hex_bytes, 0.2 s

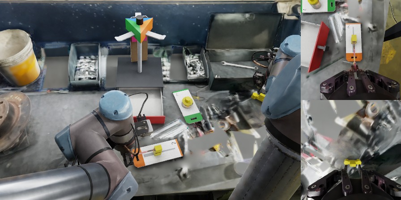R 488 787 628, 15 97 21, -81 0 59, 40. L -55 797 349, 4 100 1, 28 0 -96, 10. Camera 847, 3 81 59, 100 -3 0

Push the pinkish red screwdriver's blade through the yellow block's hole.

8008008008008008008B58767FF803800800800FEC
